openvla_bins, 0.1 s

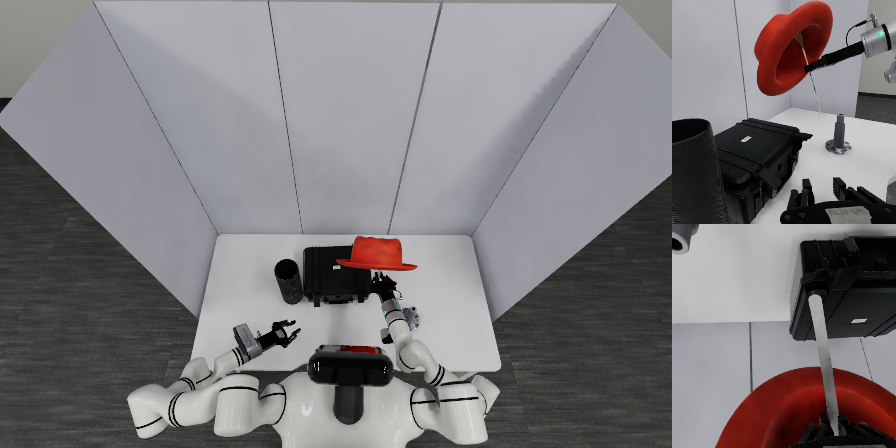R 149 179 1225, -16 -58 80, -99 9 -14, 12. L -145 357 1221, 78 -28 56, 57 69 -44, 29. Camera 1430, 0 -54 -84

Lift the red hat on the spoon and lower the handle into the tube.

138 131 127 132 129 131 0 128 128 128 128 128 128 123
